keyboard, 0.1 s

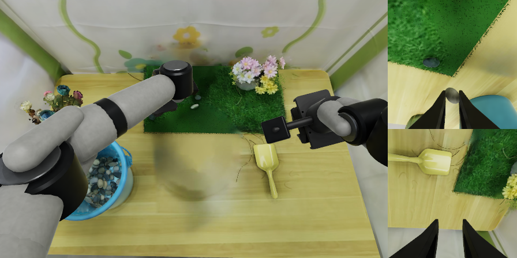R 228 489 170, 0 99 15, -25 -14 96, 26. L -118 630 271, -21 97 -12, 42 -2 -91, 14. Camera 731, -1 95 33, 100 2 0

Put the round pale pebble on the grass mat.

R> x1 L> d1 f11 x6
